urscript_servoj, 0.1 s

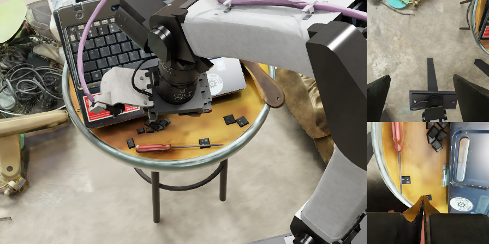R joints 32 94 61 -50 -1 -55, 255 -102 64, 10 8 -99, 99 -6 9, 0. L joints 12 86 110 -87 5 9, 277 280 317, 47 2 -88, 3 -100 0, 87. Camera -120 4 713, 48 -12 -87, -23 -97 0
servoj([0.5546, 1.6359, 1.0585, -0.8725, -0.0179, -0.9560]) # right
rq_move(255) # right
servoj([0.2078, 1.4993, 1.9275, -1.5132, 0.0820, 0.1583]) # left
rq_move(0) # left

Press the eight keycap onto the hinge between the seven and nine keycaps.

servoj([0.5507, 1.5957, 1.0084, -0.8449, -0.0588, -0.9554]) # right
